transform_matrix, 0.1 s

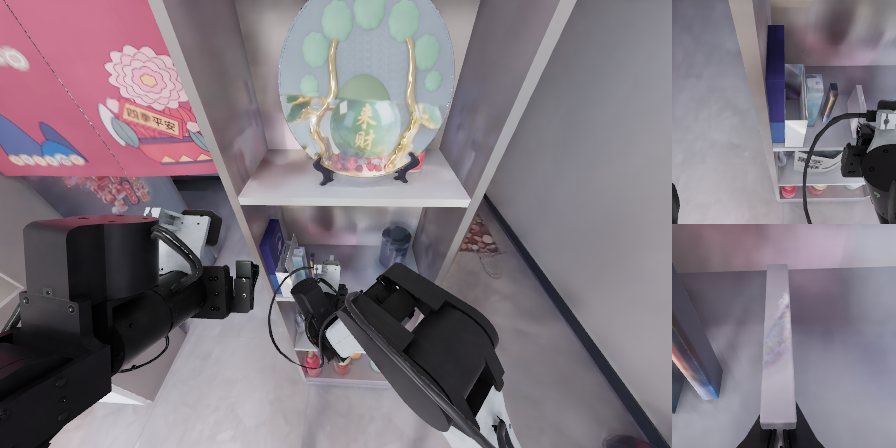R 432 57 65, 90 -1 -43, -1 -100 -1, 4. L 269 203 332, 81 0 -58, 0 -100 0, 97. Camera 53 5 630, 74 6 -67, 6 -100 -3
right matrix: 0.430 -0.012 0.903 0.432 -0.014 -1.000 -0.007 0.057 0.903 -0.009 -0.430 0.065; gripper: 0.004
left matrix: 0.580 -0.001 0.815 0.269 -0.001 -1.000 -0.001 0.203 0.815 0.000 -0.580 0.332; gripper: 0.097

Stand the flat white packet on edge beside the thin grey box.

right matrix: 0.437 -0.004 0.899 0.442 -0.002 -1.000 -0.004 0.083 0.899 0.000 -0.437 0.048; gripper: 0.000
left matrix: 0.580 -0.003 0.815 0.269 -0.002 -1.000 -0.002 0.203 0.815 -0.001 -0.580 0.332; gripper: 0.098
